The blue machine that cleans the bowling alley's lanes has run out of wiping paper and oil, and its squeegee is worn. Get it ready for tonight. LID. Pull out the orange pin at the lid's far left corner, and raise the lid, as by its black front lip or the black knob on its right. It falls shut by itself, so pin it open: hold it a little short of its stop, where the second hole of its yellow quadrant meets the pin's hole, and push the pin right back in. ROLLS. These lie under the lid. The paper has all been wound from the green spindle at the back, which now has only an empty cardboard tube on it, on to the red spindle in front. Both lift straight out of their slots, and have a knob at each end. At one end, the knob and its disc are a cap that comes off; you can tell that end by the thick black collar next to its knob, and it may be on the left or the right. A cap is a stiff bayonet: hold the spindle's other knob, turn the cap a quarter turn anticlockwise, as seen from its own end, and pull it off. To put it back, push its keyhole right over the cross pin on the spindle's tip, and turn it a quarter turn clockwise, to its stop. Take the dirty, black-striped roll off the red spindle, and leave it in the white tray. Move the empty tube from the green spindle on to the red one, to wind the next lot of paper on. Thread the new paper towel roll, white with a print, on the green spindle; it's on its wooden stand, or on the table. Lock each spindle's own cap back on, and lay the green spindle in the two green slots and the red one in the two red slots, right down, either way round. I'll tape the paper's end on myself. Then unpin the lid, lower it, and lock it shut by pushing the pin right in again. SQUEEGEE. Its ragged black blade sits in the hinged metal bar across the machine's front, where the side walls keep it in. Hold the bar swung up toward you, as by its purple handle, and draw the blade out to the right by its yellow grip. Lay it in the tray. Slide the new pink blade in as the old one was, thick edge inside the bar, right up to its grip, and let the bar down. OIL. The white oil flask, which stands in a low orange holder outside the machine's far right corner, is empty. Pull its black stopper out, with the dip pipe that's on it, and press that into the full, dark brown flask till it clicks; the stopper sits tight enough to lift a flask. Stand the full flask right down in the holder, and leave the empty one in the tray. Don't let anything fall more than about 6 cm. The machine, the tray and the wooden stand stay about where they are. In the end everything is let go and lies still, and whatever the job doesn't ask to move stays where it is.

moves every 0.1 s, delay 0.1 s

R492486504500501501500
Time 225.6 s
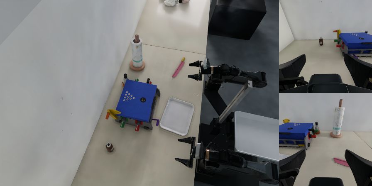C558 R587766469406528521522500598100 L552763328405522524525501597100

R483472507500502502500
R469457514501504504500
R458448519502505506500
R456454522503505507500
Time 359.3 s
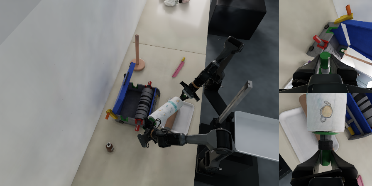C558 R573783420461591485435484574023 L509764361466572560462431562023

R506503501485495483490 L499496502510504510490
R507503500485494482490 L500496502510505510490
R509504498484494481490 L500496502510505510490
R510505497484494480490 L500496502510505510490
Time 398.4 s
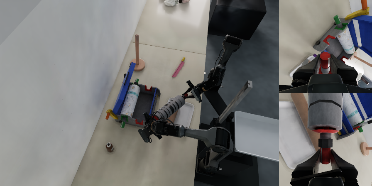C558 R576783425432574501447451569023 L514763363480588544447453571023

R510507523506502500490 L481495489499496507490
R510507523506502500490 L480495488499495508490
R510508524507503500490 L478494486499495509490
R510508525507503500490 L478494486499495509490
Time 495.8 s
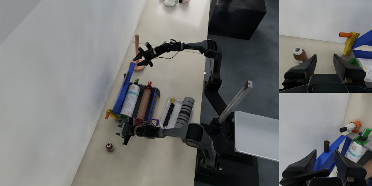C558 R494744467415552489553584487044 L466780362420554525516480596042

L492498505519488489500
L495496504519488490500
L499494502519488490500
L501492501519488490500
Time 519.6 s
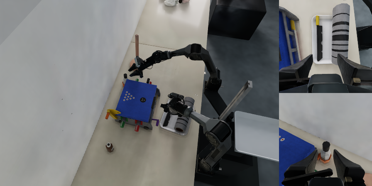C558 R481776470418554482478498597039 L555774390513595528593498462062

R477515498
R480513498
R486508499
R490504501
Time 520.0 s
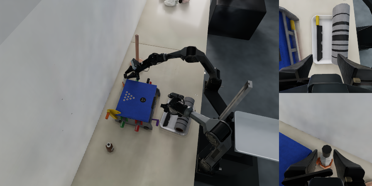C558 R475782468418554481476499597039 L555774390513595528593498462062

R493502503
R494502504
R496501504
R498500504
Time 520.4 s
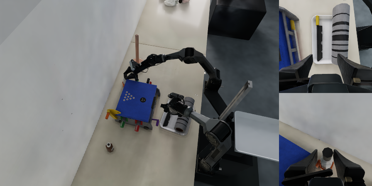C558 R473783467418554481476499597039 L555774390513595528593498462062

R499499503501502500460
R499499503501502500460
R499499503501502500475
R499499502501501500475
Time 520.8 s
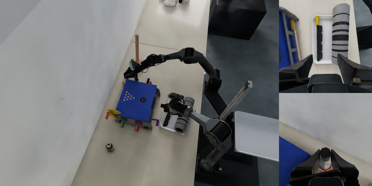C558 R473783468418554483478498598025 L555774390513595528593498462062

R500499501501501501475
R500485500
R501472500500500500490
R505460504497502500490
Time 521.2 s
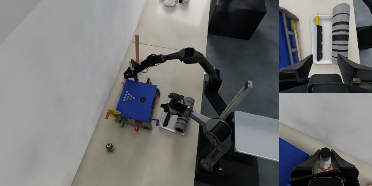C558 R473782469418555484480498598025 L555774390513595528593498462062

R509448507496504501490
R518446514491510502490
R526448523488516502490
R533453524484519501490
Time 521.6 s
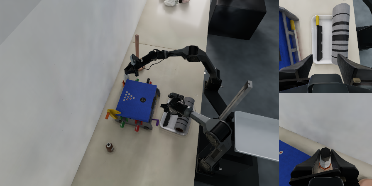C558 R476769470417554485484503599025 L555774390513595528593498462062

R535456523482520501490
R537457515480518501490
R538456508479515502490
R538456501478513502490
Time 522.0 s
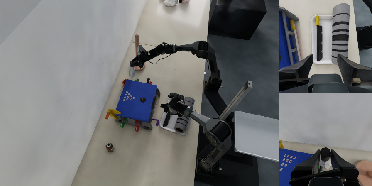C558 R487755475415552492505523597025 L555774390513595528593498462062

R538457496477512502490
R538461488476510501490
R538464483475508501490
R537468480475506500490
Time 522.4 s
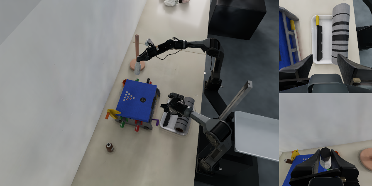C558 R498741474413548491517547587025 L555774390513595528593498462062

R537472477475505499490
R536477475474505497490
R536482474473504496490
R535490475474504495490
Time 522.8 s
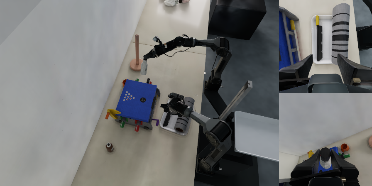C558 R510732468412545485523568570025 L555774390513595528593498462062

R534496476475504494490
R532502477475506492490
R531507479475506491490
R530514481476507489490
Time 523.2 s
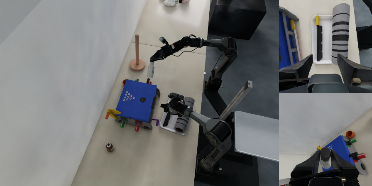C558 R521732460414547478534583544025 L555774390513595528593498462062

R529521484478507488490
R527526486479509487490
R525530489481510486490
R524535490482511486490
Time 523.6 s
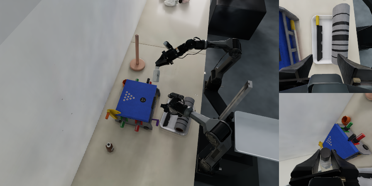C558 R529738456418552475547585523025 L555774390513595528593498462062

R523537492484511486490
R517527495489508490490
R515526496490508491490
R516530496490509490490
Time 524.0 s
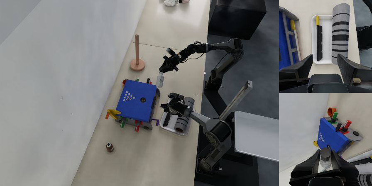C558 R536750452424560474561579504025 L555774390513595528593498462062

R515528496491509491490
R516531495492509489490
R517533494492509489490
R517533494492509489490
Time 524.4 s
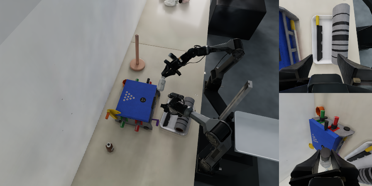C558 R541760450430566474570571490025 L555774390513595528593498462062

R518535492492509488490
R519536489492508488490
R519537488492508488490
R519538484492507487490
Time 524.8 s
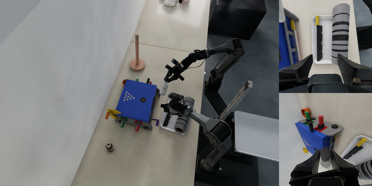C558 R547770447436572474577560477025 L555774390513595528593498462062

R518537480492507486490
R519537477492506486490
R514527485495505490490
R513523480495503490490
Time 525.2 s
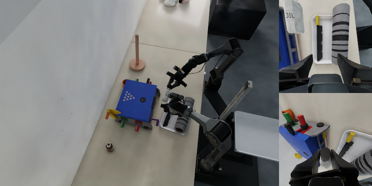C558 R554782439446579471583545467025 L555774390513595528593498462062

R512520473493502490490
R514522465492502488490
R512519473494501490490
R512515471493501490490
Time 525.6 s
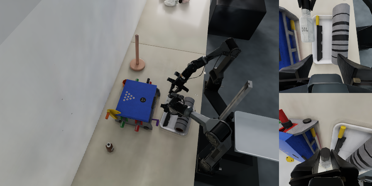C558 R557787431453582466587535465025 L555774390513595528593498462062

R512511469493500491490
R511509467493500491490
R509507469494500492490
R507505478495500493490
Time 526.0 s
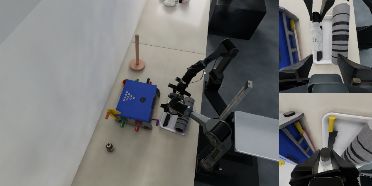C558 R561791420461583461590525464025 L555774390513595528593498462062

R507504482496500494490
R507503484496500495490
R507503484496499495490
R506503486497500495490
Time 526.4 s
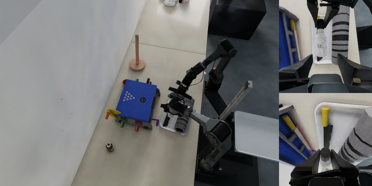C558 R562792415465584458591520464025 L555774390513595528593498462062

R505503488497500496490
R505502489497500496490
R505502490498499496490
R505502489498499496490
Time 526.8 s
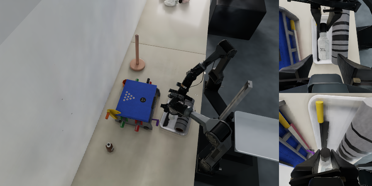C558 R563792413467584456591518464025 L555774390513595528593498462062

R505502492498500497490
R504502495499500497490
R503502497
R504502498499500497490
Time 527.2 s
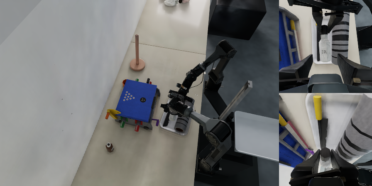C558 R563792411467583455592517464025 L555774390513595528593498462062

R503502499
R503502499
R502502499
hold
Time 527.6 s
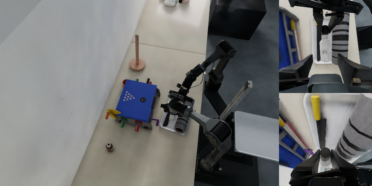C558 R564792410469584455592515464025 L555774390513595528593498462062

hold
hold
hold
hold
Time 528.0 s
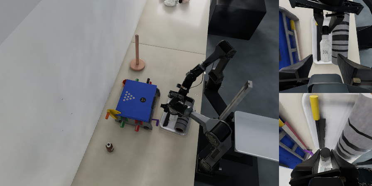C558 R564792410469584455592514464025 L555774390513595528593498462062

hold
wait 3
L500507503
L501514506
L502525509
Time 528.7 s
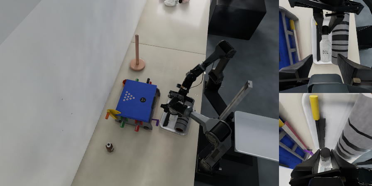C558 R564792410469584455592514464025 L555776390514595527592497462062

L503532512
L503529512
L502522511
L501514509503499501500
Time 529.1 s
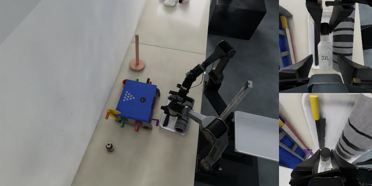C558 R564792410469584455592514464025 L556785392514596526593497462062

L500509507503499501500
L500506506
L500504505
L500502504
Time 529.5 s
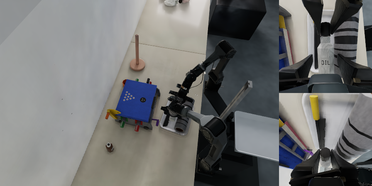C558 R564792410469584455592514464025 L557789394513595527593498463062

L500500503
L500500503501500500460
L500500503501500500460
L500499503501500500460
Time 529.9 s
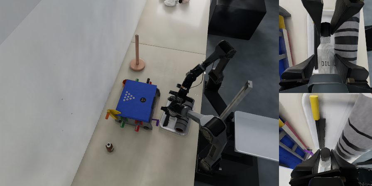C558 R564792410470584455592514464025 L557789394513595527593498463044

L500499502501500500461
L500499502501500500461
L499499502501500500461
R502500505 L500499502
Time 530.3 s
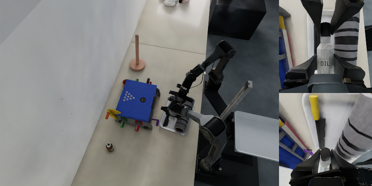C558 R564793410470584455592514464025 L557789394513595527593498462040

R504499511 L500499502
R506500514
R508500516
R510501522 L499500497
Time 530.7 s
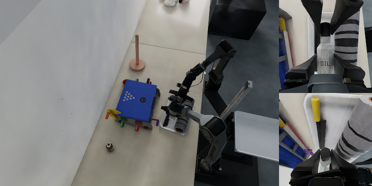C558 R565792412470583454593514465025 L558789396514594530593498463040

R512502528 L498500496
R514504532 L497501494
R514505531 L498501495
R514503524 L501500498
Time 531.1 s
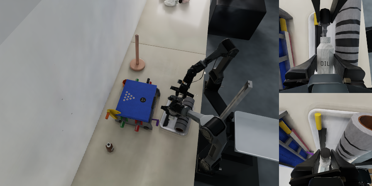C558 R567792420469583454592515464025 L557789395513595529593499463040

R512502516
R510502513
R509502512
R509503512
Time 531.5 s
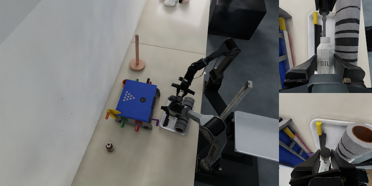C558 R569792425469583454592515464025 L557789395513595529593498462040

R509503511
R509503510
R509502510
R509502510
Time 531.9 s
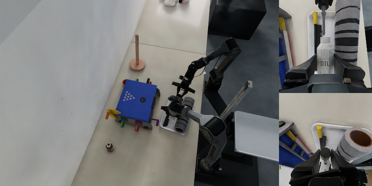C558 R570792428469583454592515464025 L557789395513595529593498462040

R508502507
R507502503
R506502502
R506502501
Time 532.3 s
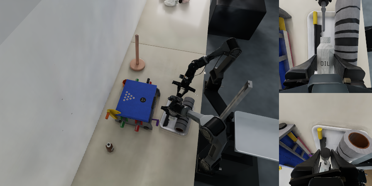C558 R571792430469583454592515464025 L557789395513595529593498462040

R506502501
R506503501
R505502501
R503501501
hold
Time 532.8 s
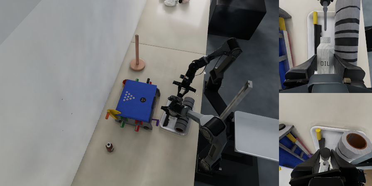C558 R572792430469584454592514464025 L557789395513595529593498462040

hold
hold
R501487507 L498512500
R502474513 L496524500
R498463516503497503490 L496533500
